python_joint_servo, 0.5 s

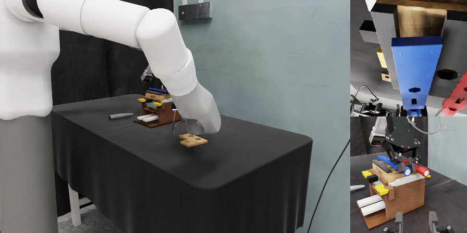R joints 65 55 -116 -74 84 -49 34, 475 -171 128, 50 87 -2, 87 -50 2, 35. L joints -88 2 109 -28 120 -21 70, 534 -41 153, -15 -60 -79, 97 6 -22, 17. Camera -209 -975 360, 61 75 -26, 77 -63 -1
right.servo_j([1.140, 0.968, -2.029, -1.289, 1.463, -0.863, 0.586])
right.gripper.move(0.035)
left.servo_j([-1.532, 0.034, 1.908, -0.494, 2.100, -0.363, 1.220])
left.gripper.move(0.017)

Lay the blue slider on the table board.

left.servo_j([-1.531, 0.052, 1.909, -0.538, 2.103, -0.357, 1.173])
left.gripper.move(0.000)
